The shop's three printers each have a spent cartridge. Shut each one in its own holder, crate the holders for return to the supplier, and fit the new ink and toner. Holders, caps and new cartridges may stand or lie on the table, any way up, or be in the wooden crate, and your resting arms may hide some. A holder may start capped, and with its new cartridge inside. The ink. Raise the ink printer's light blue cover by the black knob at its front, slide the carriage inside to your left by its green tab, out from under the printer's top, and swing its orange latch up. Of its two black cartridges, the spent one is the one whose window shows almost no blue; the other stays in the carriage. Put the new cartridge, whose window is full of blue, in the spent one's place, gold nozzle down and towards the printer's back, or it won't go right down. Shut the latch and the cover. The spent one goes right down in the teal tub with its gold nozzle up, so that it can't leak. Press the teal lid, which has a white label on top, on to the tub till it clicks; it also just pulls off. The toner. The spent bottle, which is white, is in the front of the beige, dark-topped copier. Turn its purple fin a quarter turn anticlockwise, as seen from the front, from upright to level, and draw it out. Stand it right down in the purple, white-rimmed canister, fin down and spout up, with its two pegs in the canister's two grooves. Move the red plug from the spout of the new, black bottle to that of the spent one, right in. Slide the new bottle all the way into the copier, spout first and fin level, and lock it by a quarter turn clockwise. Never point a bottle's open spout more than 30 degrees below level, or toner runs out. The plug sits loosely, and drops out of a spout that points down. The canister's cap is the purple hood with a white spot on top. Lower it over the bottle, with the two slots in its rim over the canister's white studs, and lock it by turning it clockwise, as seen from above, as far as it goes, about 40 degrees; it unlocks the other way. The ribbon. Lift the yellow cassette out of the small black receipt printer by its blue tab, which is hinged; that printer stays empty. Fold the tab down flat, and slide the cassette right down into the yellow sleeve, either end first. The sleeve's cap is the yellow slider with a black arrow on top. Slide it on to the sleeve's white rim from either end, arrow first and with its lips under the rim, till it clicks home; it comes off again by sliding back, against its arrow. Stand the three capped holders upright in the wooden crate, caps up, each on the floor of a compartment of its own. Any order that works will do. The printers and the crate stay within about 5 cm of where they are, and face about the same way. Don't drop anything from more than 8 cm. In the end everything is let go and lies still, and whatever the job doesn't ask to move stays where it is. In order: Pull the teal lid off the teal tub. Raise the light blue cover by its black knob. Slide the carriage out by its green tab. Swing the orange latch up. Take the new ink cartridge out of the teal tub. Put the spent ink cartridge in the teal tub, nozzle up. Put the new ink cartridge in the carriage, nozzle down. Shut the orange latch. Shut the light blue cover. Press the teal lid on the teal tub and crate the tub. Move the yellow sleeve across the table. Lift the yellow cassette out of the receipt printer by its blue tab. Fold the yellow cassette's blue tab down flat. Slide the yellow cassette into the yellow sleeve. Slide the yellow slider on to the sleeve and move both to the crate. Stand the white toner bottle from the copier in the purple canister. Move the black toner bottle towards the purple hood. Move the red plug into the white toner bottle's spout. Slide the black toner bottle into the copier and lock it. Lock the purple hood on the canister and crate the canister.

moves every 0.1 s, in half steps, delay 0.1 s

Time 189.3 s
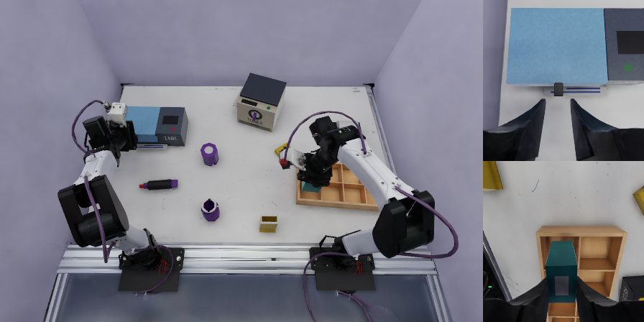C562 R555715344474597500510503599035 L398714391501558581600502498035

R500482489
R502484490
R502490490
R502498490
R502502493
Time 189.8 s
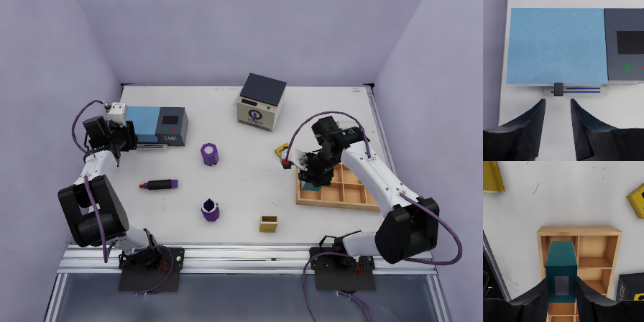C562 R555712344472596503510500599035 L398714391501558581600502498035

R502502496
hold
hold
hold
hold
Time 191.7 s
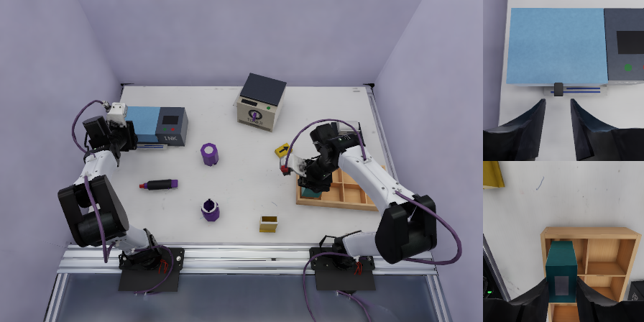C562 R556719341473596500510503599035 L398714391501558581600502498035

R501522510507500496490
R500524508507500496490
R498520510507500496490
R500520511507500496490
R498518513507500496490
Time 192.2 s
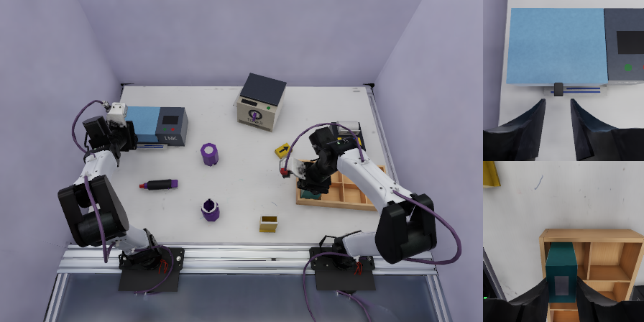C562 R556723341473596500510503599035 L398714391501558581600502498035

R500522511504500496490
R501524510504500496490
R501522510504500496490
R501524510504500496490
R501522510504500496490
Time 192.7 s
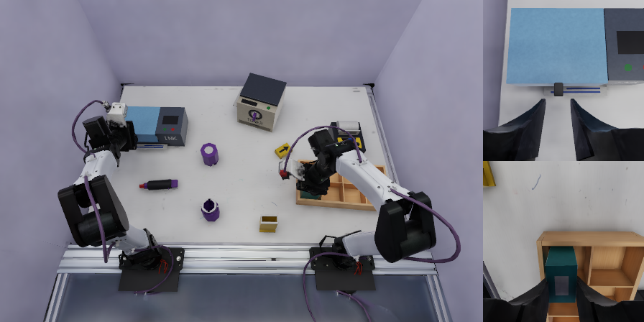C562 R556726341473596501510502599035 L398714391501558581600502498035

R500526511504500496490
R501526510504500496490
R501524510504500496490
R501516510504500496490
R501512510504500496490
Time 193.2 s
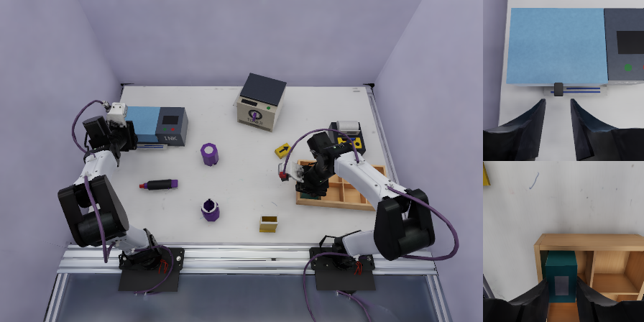C562 R556729341473596500510502599035 L398714391501558581600502498035

R501512510504500496490
R501512510504500496490
R501512510504500496490
R501512510504500496490
R500500500500500500490
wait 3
R500500500500500500528
R499500499500500500528
R500500500500500500527
hold
hold
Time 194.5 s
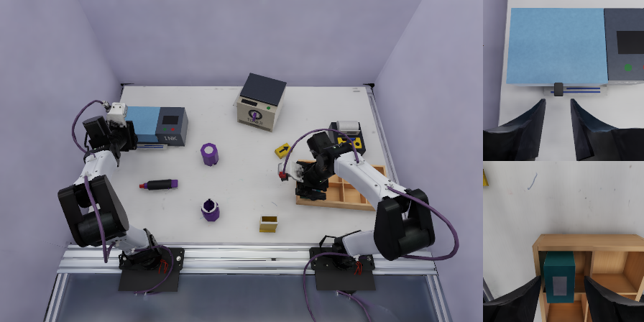C562 R556729342473596501510502600062 L398714391501558581600502498035

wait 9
R497480497
R493460496
R487438495500498503500
R482420501504500507500
R468426486508502520500
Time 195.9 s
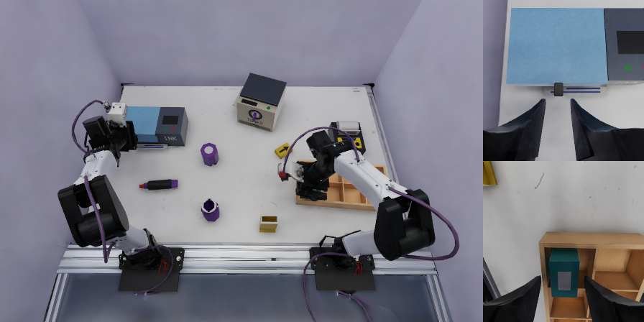C562 R555725340474596498509504600062 L398714391501558581600502498035

R456440468510504534500
R442462450509504547500
R434480439507502554500
R427494440505500558490
R421494448507498562490
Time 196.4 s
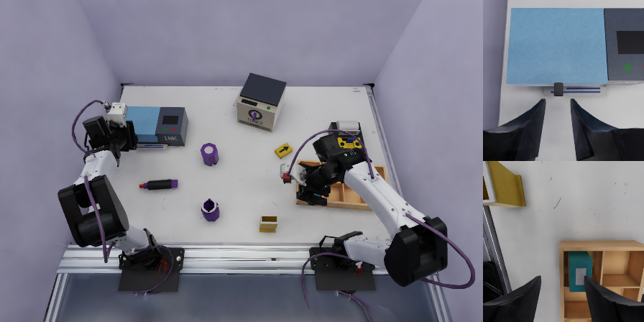C562 R550719333457590503510502599061 L398714391501558581600502498035

R421490454509496565492
R421486457511494567500
R421486454511490567500
R423486457509488565500
R437482471508488553500
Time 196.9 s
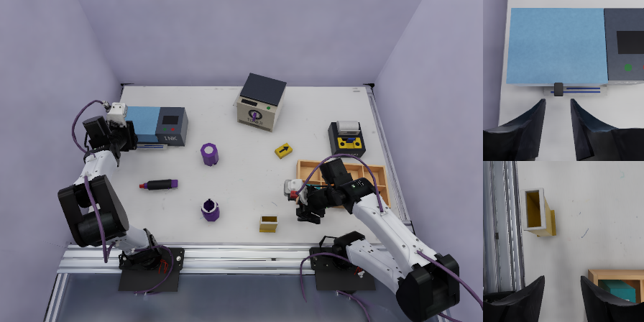C562 R540723320431572504508503600052 L398714391501558581600502498035

R442484486507490543500
R446488496509492533500
R449496496508492529500
R455494499508494523500
R460488507508496523500
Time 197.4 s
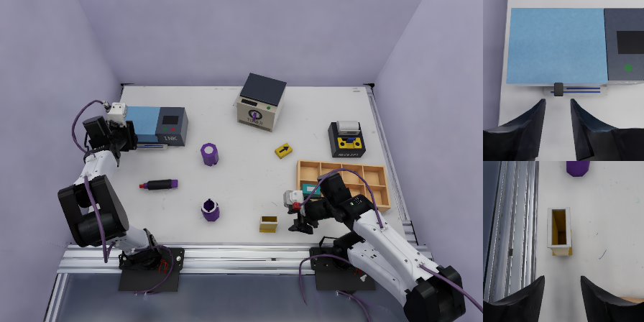C562 R532726314420560500503504600052 L398714391501558581600502498035

R464486509508498520500
R469488508508498520500
R469488505508496517500
R469488505509496519500
R472484505508496517500
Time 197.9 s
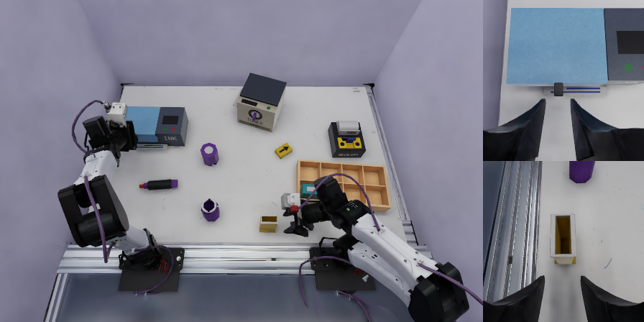C562 R529728313417556500502504600052 L398714391501558581600502498035

R477482508508498514500
R480478511510498513500
R483478511508498512500
R484480509508498512500
R486482508507498510500
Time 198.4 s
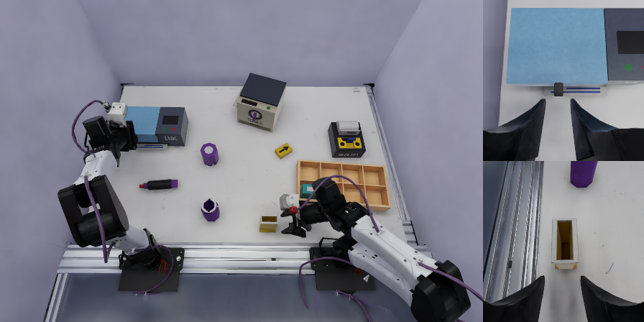C562 R527728313415553500502503600052 L398714391501558581600502498035

R487484507507498510500
R491488503504498507500
R496492501
hold
hold
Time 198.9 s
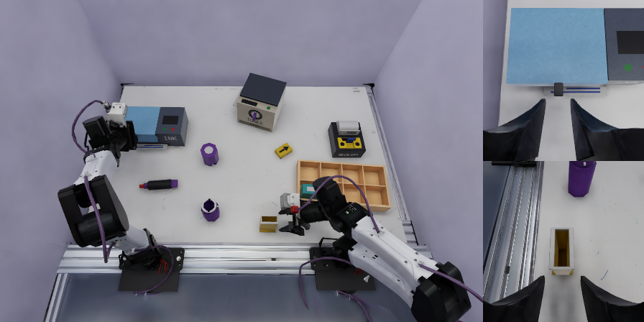C562 R525726314413549501501500600052 L398714391501558581600502498035

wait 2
R497506500
R494510500
R490516501
R489518502
R489518505
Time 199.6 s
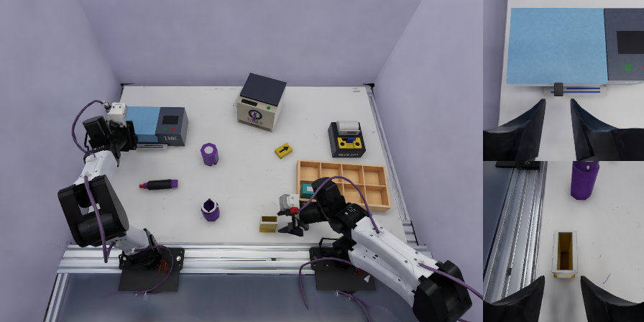C562 R524726313412548499499500600052 L398714391501558581600502498035

R493516510503506497500
R493516513504508496500
R492518515504510496500
R490518515504510496500
R490520515504510496500
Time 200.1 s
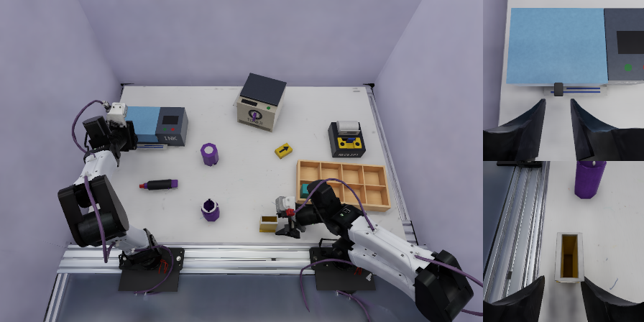C562 R522729312412548497498502600052 L398714391501558581600502498035

R488518517506510497500
R491514517506510497500
R495508518507508499500
R498504518507508499500
R499504517506508497500
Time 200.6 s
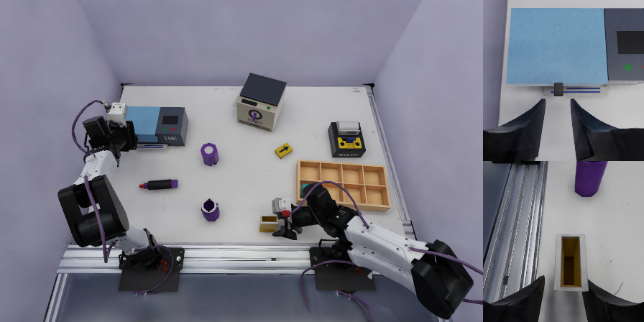C562 R520732312413549498499503600052 L398714391501558581600502498035

R502506514504508496500
R504508513504506496500
R504506510503506497500
R503504506
R501502504
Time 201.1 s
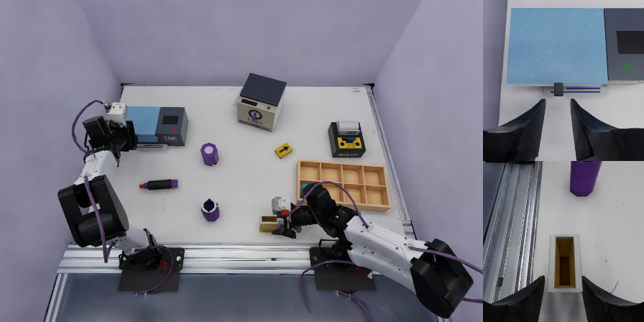C562 R520732314413549501502501600052 L398714391501558581600502498035

hold
hold
hold
hold
hold
R500500497500498500460
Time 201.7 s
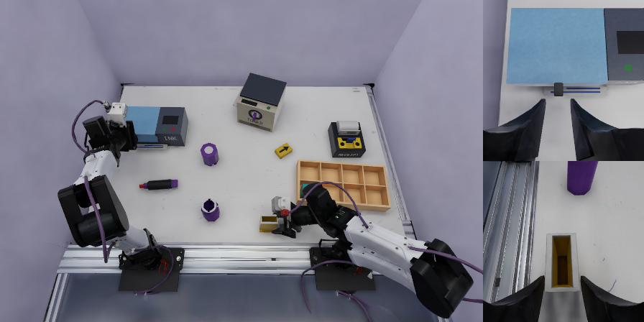C562 R520732314413550503503500600052 L398714391501558581600502498035

R500500497500498500460
R499500499500498500460
R499500499500498500477
R499500499500498500477
R499500499500498500477
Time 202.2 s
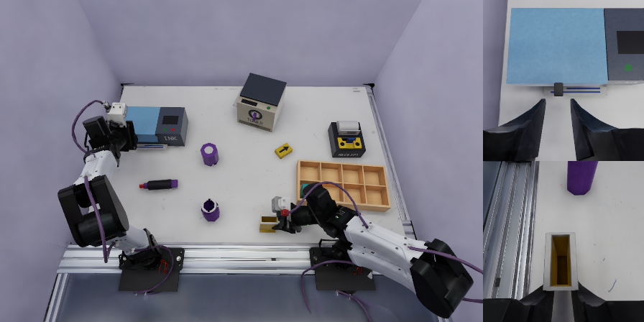C562 R520732314413550503503500600024 L398714391501558581600502498035

R499500499
R499500499
R500500497
R500500497
R501480499
R501462499
R498440507
R491420520
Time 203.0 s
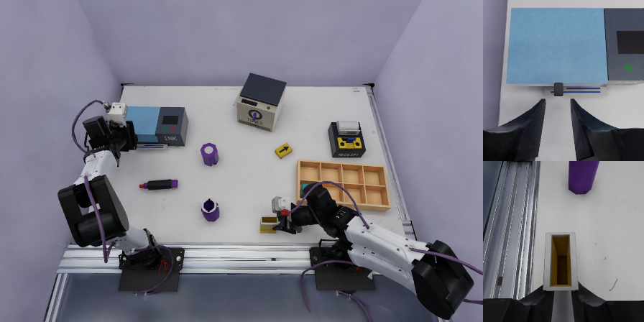C562 R521731314414550502503501600024 L398714391501558581600502498035

R480430546
R474450563
R472472570
R468482580
R462474585505496506490
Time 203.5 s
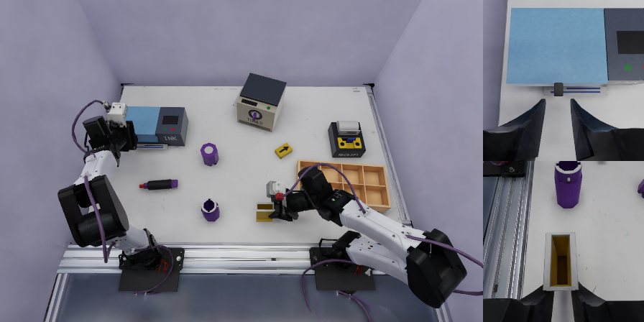C562 R517724322415553500503505600024 L398714391501558581600502498035

R452458600514496512490
R450458607515496513490
R452462603514496512490
R458464595511496512490
R465466577511496512490
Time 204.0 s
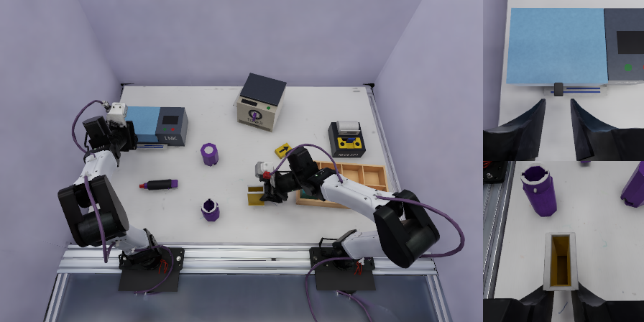C562 R510724337416554499503505600024 L398714391501558581600502498035

R471476563510496510490
R479486550510496510490
R480490546508498509490
R483490543508498509490
R483484543510498510490
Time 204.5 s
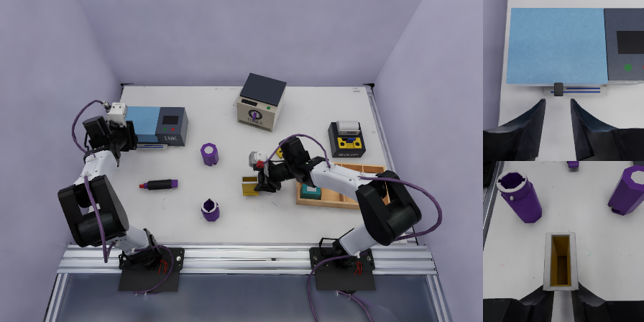C562 R506726345415553498501505600024 L398714391501558581600502498035

R485480542510498510490
R485480539510498510490
R486480538508500509490
R485480536508500509490
R488478534508500509490
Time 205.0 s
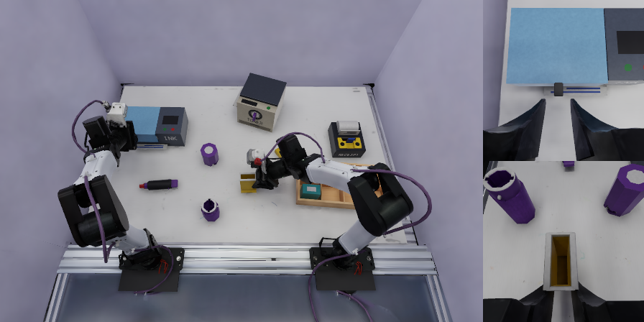C562 R505728349415553498501504600024 L398714391501558581600502498035

R489476529508500509490
R494474525508500509490
R494474522508500509490
R494474522508500509490
R494474522507500507490
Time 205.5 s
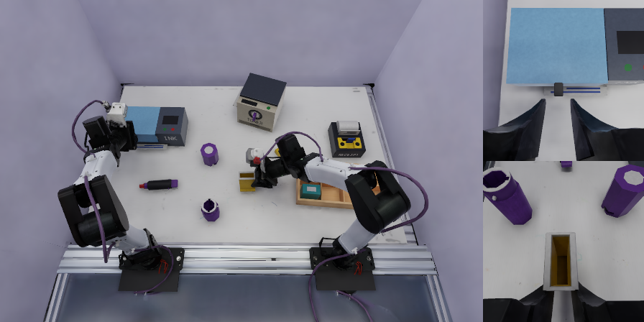C562 R504728350415553499501504600024 L398714391501558581600502498035

R494476520507500507490
R495482513505498506490
R497494503
hold
hold
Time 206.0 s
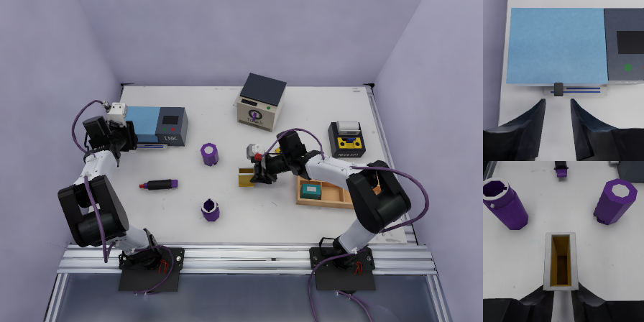C562 R503725353413549500500500600024 L398714391501558581600502498035

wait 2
R500512497
R499522499500500497490
R500522497
R500530494502500496490
R502530493
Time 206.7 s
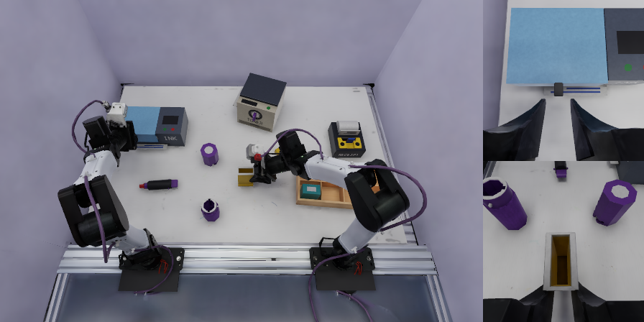C562 R503726354413549500500499600024 L398714391501558581600502498035

R503534492
R507536490499502493490
R509540489499502493490
R509540489499502493490
R510542490499502493490
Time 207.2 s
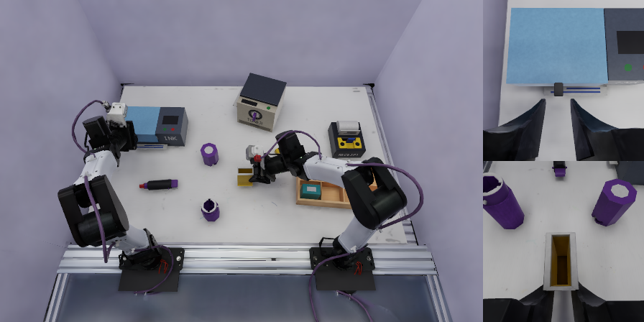C562 R502727355412548501499497600024 L398714391501558581600502498035

R510538490499502493528
R510530490499504493528
R509524489499504493526
R510524488497504491500
R512526486495504491500
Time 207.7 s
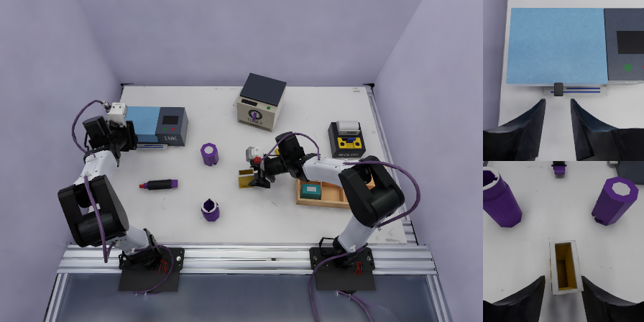C562 R502729355412548501499496600051 L398714391501558581600502498035

R512526486495504491500
R510524488496504493500
R506516492497502494500
R503508497
hold
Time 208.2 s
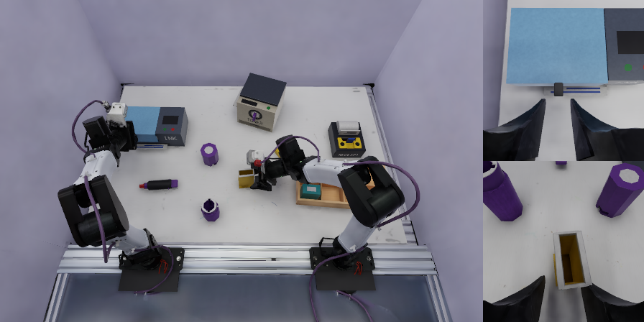C562 R504732353414550502500497600051 L398714391501558581600502498035

hold
hold
R514484500
R527468502500502500500
R544452503
R552432506501502499500
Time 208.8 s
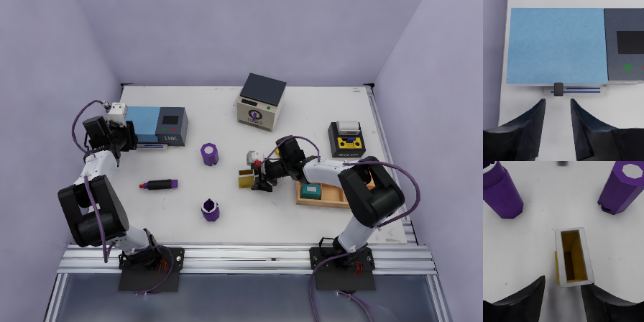C562 R505732353415552501501498600051 L398714391501558581600502498035

R566432518503500492500
R573440525500498486500
R570456525498496483500
R580472518495496477473
R584480514492494471473
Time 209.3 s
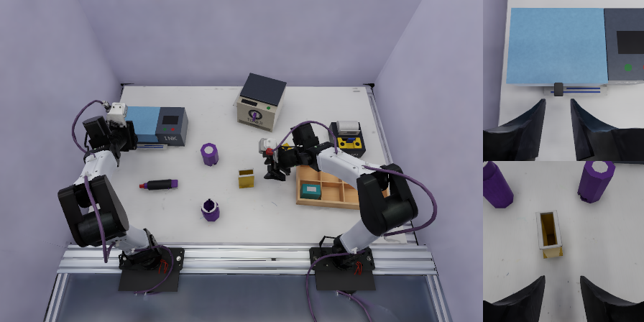C562 R517723360419558506504495600048 L398714391501558581600502498035

R593486517493496466480
R600490521491496462500
R603498516490496460500
R604498514487496460500
R604496514488496461500
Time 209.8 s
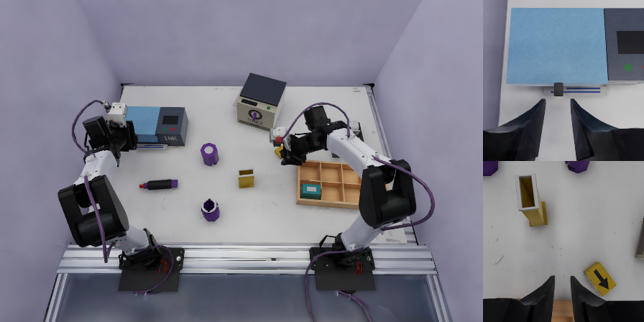C562 R534719368432573506503494600024 L398714391501558581600502498035

R604494514488498461500
R604494514488498461500
R604492514488498461500
R604490517490498460500
R604490517488498459500
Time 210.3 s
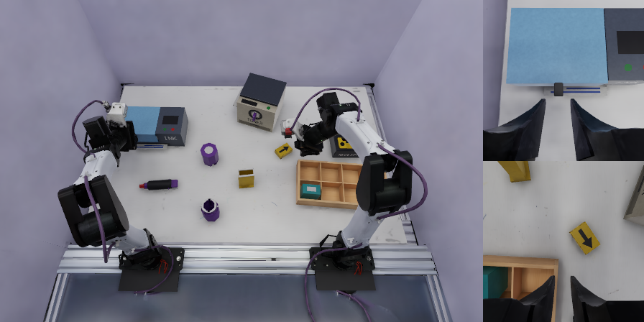C562 R550718375448585506502495600024 L398714391501558581600502498035

R603488516487498460500
R606488516487498460500
R607488515488498461500
R609488513487500460500
R606486513487500460500
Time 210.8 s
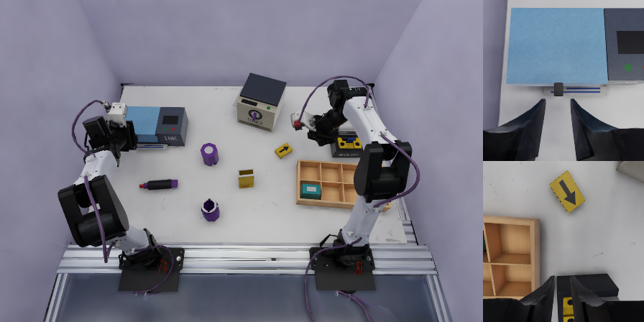C562 R567716383468595505502495600024 L398714391501558581600502498035

R604486514487500460500
R602494512487500463500
R596498506487500468500
R585502500488500473500
R571502496489498477500
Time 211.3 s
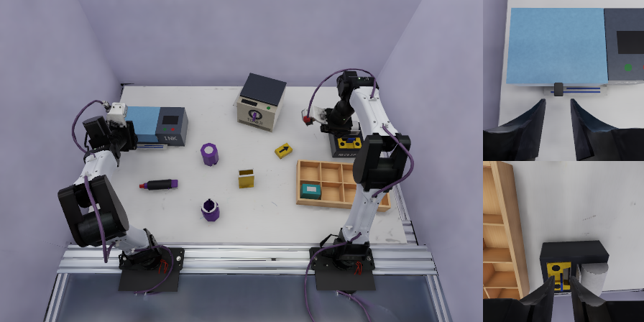C562 R583716390488599504502496600024 L398714391501558581600502498035

R551498493489498483500
R538502491490498487500
R531506490492500491500
R530512485492500494500
R529516487493502496500
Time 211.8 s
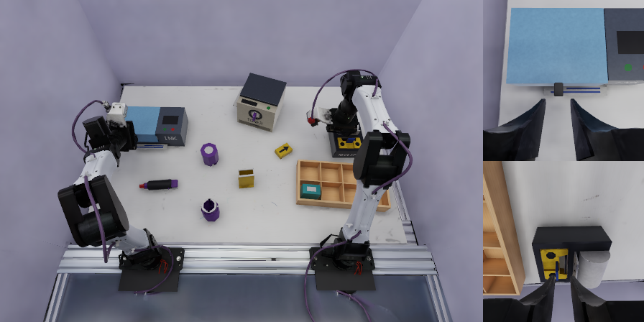C562 R590717392497600503501497600024 L398714391501558581600502498035

R527520485492502497500
R526524487492500497500
R524524488492500497500
R522522485492500497500
R519516485492500497500
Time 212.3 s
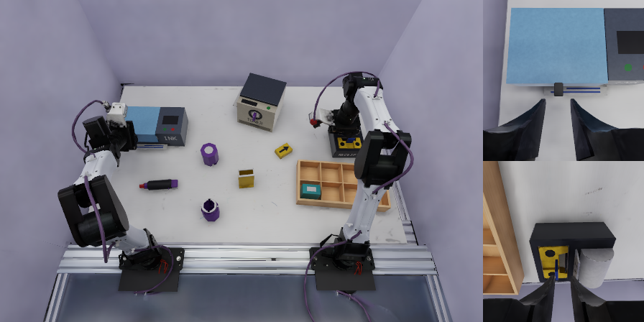C562 R592719392498600502501498600024 L398714391501558581600502498035

R516512485492500497500
R513508485492502500500
R513508485492502500500
R513508485492502500500
R510506485492502500500
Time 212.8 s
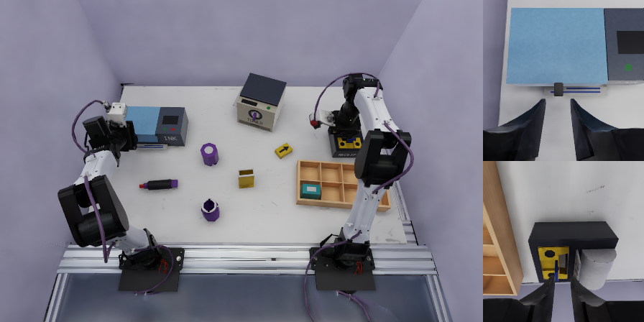C562 R593720391499600502501498600024 L398714391501558581600502498035

R506504489
R502500490
R499498493
R499496496
R499496499
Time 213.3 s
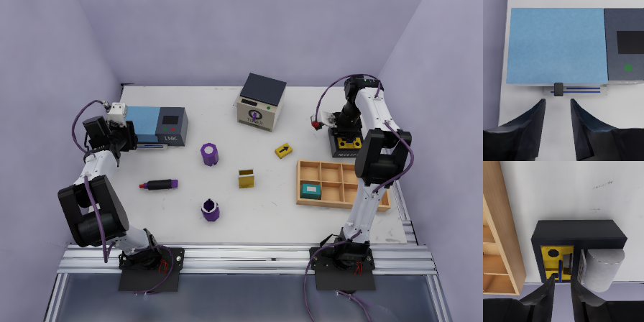C562 R595721390499600499501501600024 L398714391501558581600502498035

R499496501
R500496503
R501496504
R500496506
R500496506
R500496503
hold
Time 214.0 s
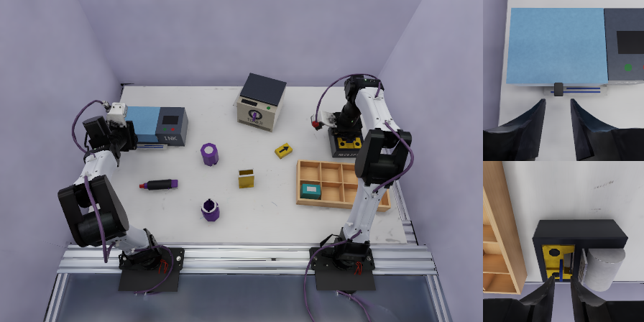C562 R595720390499600498501502600024 L398714391501558581600502498035

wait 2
R503506500
R504512499
R507516499
R509522497
R511526495
R510524496
R509524497
R508524500
